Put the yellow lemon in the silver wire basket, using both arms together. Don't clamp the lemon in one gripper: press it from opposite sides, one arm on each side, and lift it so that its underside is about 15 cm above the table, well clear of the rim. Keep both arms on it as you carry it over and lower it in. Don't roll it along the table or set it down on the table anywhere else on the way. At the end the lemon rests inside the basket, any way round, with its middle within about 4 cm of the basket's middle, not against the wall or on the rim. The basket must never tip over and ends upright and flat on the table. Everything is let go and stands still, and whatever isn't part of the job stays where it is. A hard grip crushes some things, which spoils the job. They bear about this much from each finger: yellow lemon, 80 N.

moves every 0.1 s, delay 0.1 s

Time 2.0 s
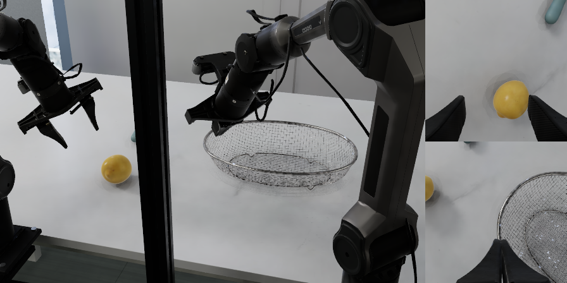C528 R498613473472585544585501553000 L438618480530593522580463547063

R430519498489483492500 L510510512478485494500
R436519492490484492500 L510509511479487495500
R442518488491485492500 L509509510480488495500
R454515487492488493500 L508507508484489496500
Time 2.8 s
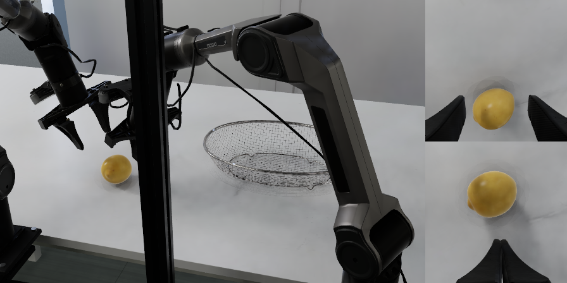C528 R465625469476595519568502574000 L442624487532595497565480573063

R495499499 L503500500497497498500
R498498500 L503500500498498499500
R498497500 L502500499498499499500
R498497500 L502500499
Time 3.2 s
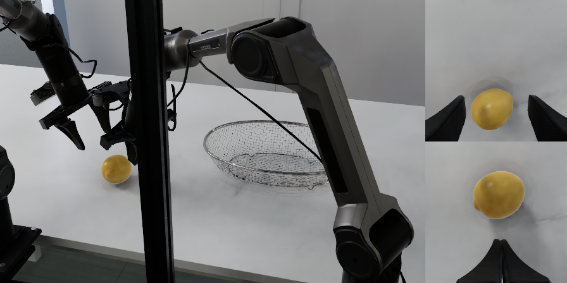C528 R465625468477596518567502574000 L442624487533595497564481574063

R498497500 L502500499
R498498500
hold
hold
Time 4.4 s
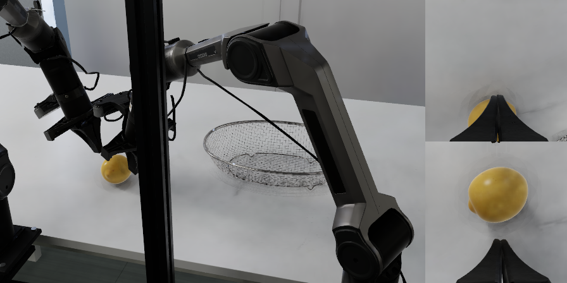C528 R465634469478596517567502574000 L444633487534594494562483577000

R494521505 L507521495
R493513506 L507514494
R491506508 L508507493
R488501510 L508504492
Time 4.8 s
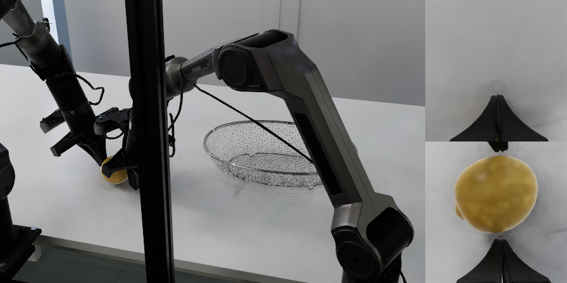C528 R463641470479596517567502574000 L446638486534594495561482577000

R488494510504500503500 L508503490499502500500
R490491509504500504500 L507502489498502500500
R492493506503500503500 L504501491
R493493507503500503500 L503501491
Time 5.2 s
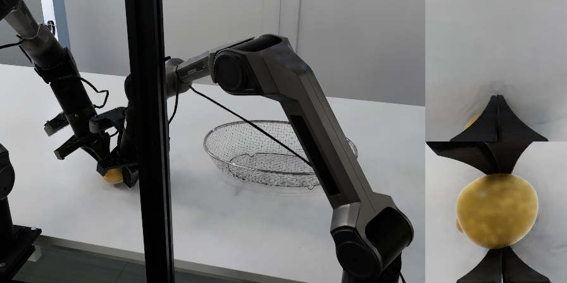C528 R461640472477596518566502575000 L448639484534594494562482576000

R493489507503500503500 L503498491
R494485507504500503500 L503494492
R497475507504500503500 L506483492
R500466507505500503500 L509474492499501499500
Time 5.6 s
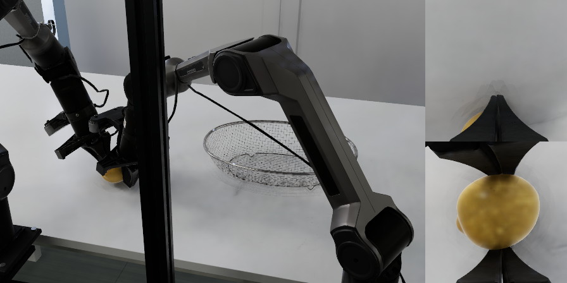C528 R461640472478596517566502575000 L448637484534594495561482577000

R509453509506499503500 L518462494500501498500
R517445511508498502500 L525456495501501498500
R528443513508498502500 L534453496502501499500
R536444515508498502500 L539453495502500499500
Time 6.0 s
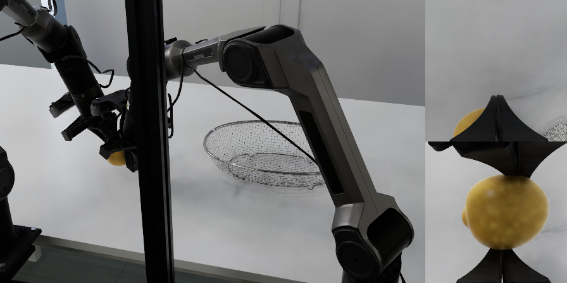C528 R466627471478596519564500577000 L456624486537593499560478577000

R539445515509498501500 L541453494502500499500
R540445515509499501500 L541453494501500499500
R536449514509499502500 L539457493501500499500
R534452514508498502500 L537460493501500499500
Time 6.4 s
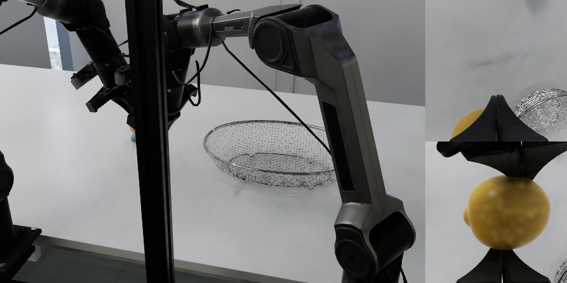C528 R479612473480595522563496578000 L469609488538592504558473577000

R526460513508498502500 L529469492
R519466511507499503500 L523475492500501500500
R509476510506500503500 L514487491
R502483509506501503500 L508496491
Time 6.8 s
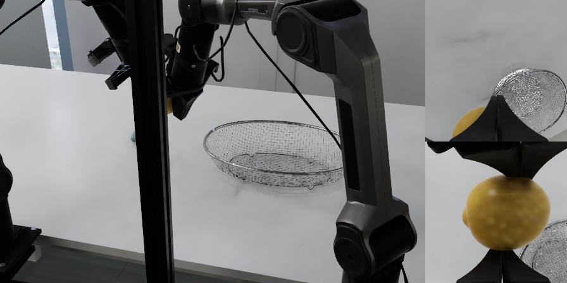C528 R488603475480595524560492579000 L477599488539592507556470578000

R498487509505501504500 L505500491
R497487509505501504500 L504501492
R497487509505501504500 L504501492
R497487509505501504500 L504500492
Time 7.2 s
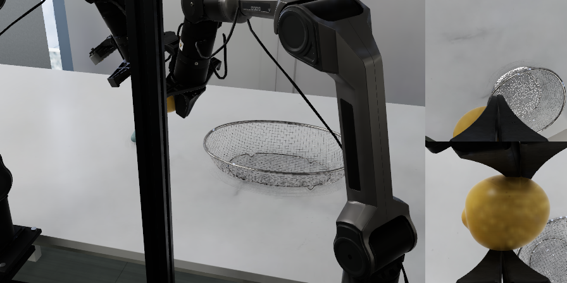C528 R488603474481595524560492579000 L477599488539592507556471578000

R497488509505501504500 L504500493
R496489508505501504500 L503501493
R496491507504501503500 L503501493
R495492507504500503500 L503502493
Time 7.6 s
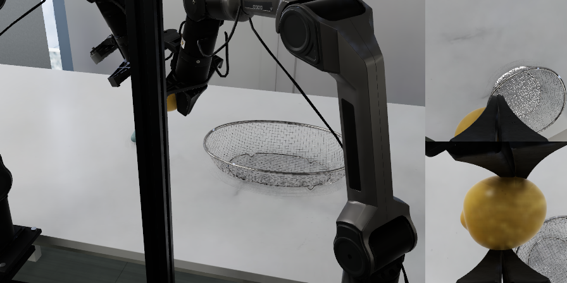C528 R489602475480595525561492579000 L477599488538592507556471577000

R495492507504500503500 L502501493
R504492508504500503500 L511501494
R512493509504500503500 L520501496499501499500
R528494510504499502500 L536501497499500498500
R538495511504499502500 L547501498
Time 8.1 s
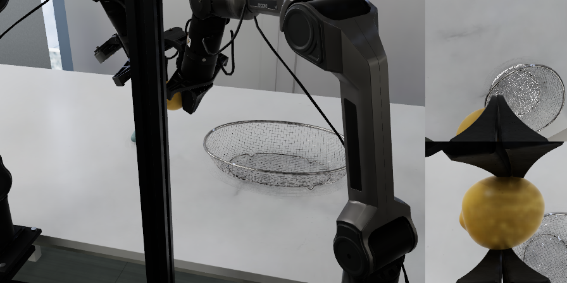C528 R494601475481595525560491579000 L482599488538592507557471577000

R548496513504498501500 L558500501499498498500
R553496514504498501500 L564499503500498497500
R554497513504497501500 L566499503501497497500
R552498511504497502500 L566499502501498497500
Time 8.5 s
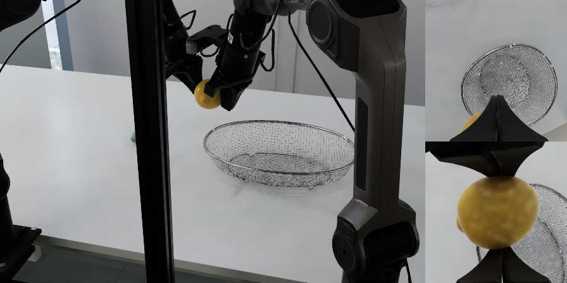C528 R515601478483595525559490580000 L501599489539592508555470578000

R550503510504496502500 L564504502501498497500
R549509510503496501500 L562508502500498497500
R542522508500496503500 L556520500498498499500
R536533506498497505500 L551529500497498500500
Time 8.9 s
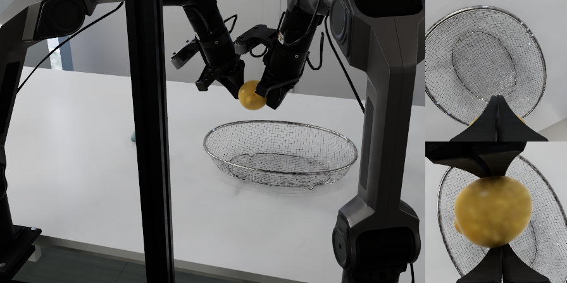C528 R536603481483595527557487581000 L520603490539592508552471580000

R522550503494497507500 L538543499495498502500
R510562501492496508500 L528552499495497503500
R498563499491496509500 L517552498495498503500
R492559497492497508500 L512547499496498501500
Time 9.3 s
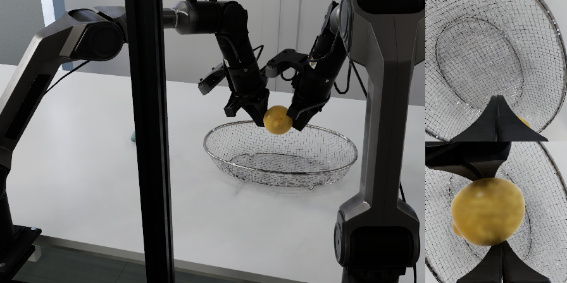C528 R544619482476595521554495584000 L527622489531595501552483584000

R489548496493498507500 L511534501498498499500
R489540494494498506500 L511526501499498497500
R489530493495499505500 L511516501500499496500
R489524492495500504500 L512510502501499495500
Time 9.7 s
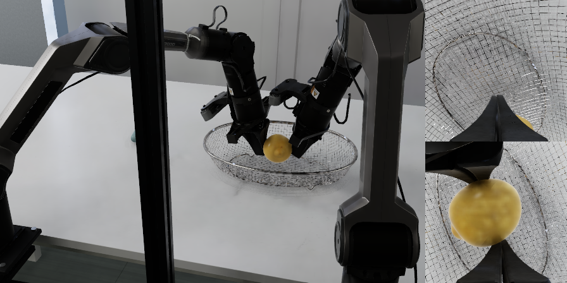C528 R544632483472594518553499585000 L527634489526596498551488585000

R489517492496500504500 L512504503502499494500
R489513491496500504500 L512500503503500494500
R489511490495499503500 L510497504503500494500
R489509489495499503500 L509496504503500495500
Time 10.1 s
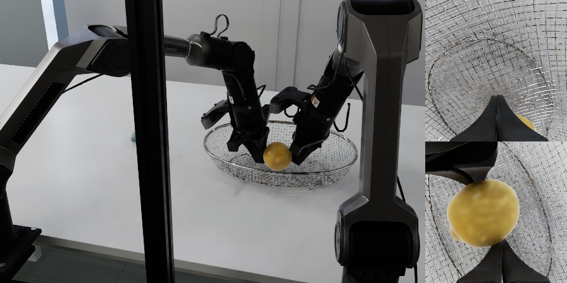C528 R545634484472594519553499585000 L527637488527596497550488586000

R492510487494499503500 L506496507503500496500
R494511486493499502500 L502497510503499497500
R497511484493499502500 L499497512503499497500
R499510483494500502500 L496496513503500497500
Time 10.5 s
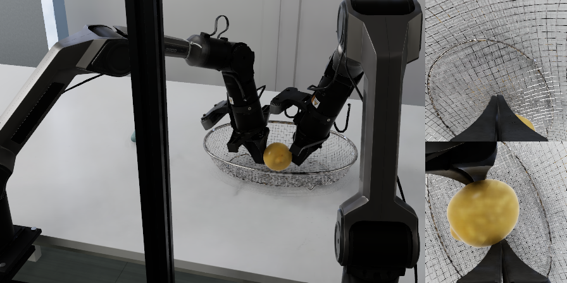C528 R545635484472594518553499585000 L527637489527596498550488586000

R498510482494499502500 L497496513503500497500
R497510483493499502500 L498495512503499497500
R496509484493499502500 L499495512503499497500
R496509484494499502500 L499495512503499497500
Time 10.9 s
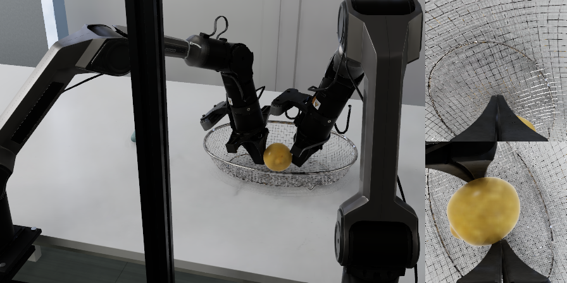C528 R545635483472594518553499585000 L527638488527596497551488585000

R496509484494500502500 L499495511503499497500
R496509484494500502500 L499495511503499497500
R496507487494500502500 L499495510503499498500
R497504492496499501500 L499496509
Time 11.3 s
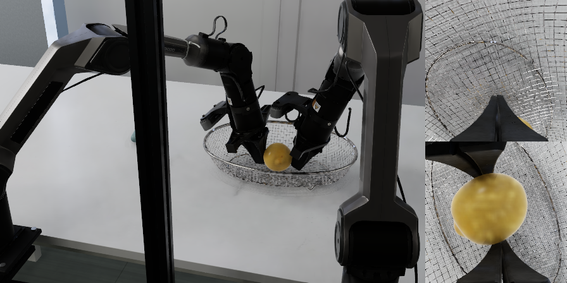C528 R545636481471594516553502585000 L527637490529596499551486585000

R498503494497499501500 L498498505
R499503496 L499499503
R499503497 L499499502
R500502498
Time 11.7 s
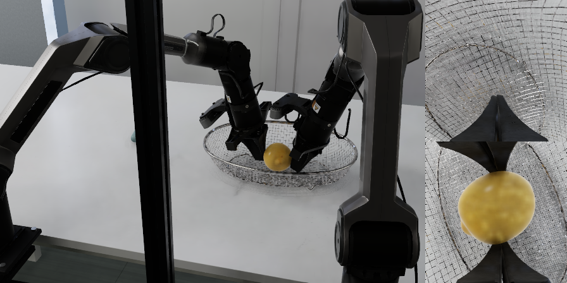C528 R544636480470594514552504585000 L527636491530595499550485585000

hold
hold
R503496499 L497496502
R506491497 L494492503
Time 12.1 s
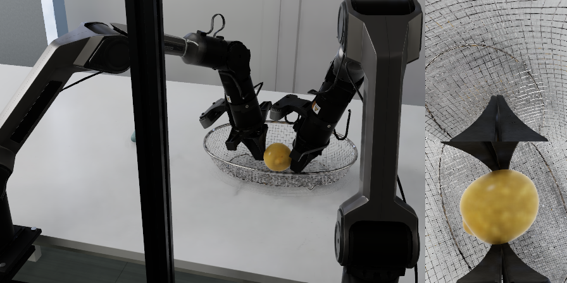C528 R544637479470594513552505585000 L527636491530595500550485585000

R508478497 L493478504
R508465497 L491468503500500500500
R509456498 L491460503504499495500
R511452499 L491456504508497491500
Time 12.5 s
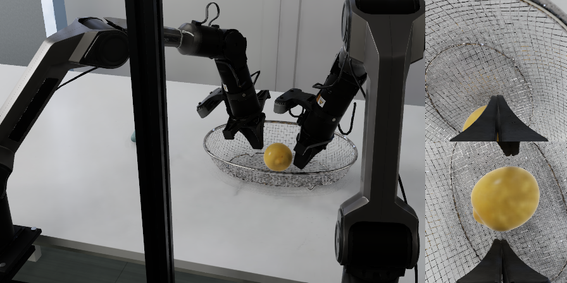C528 R546629477469594512551507586000 L525627492532595501549482585000

R516451497506503497540 L489456508511496488540
R520451495510504496540 L486458511512496486540
R519455496513505495540 L487462511512497487540
R516461496514505495540 L491466509512498487540
